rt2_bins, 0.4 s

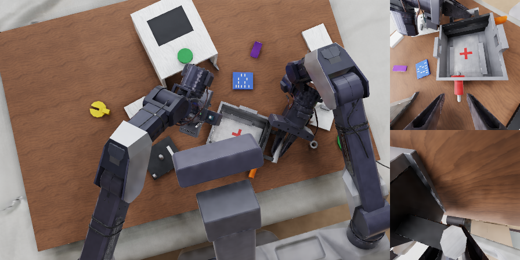R 207 -209 66, -64 60 -48, -56 -79 -25, 15. L 351 -51 104, 1 -33 -94, -79 57 -21, 36. Camera 136 39 1342, 15 -4 -99, -28 -96 0

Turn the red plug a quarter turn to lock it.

0 128 128 128 128 128 128 255 128 127 123 127 128 127 155
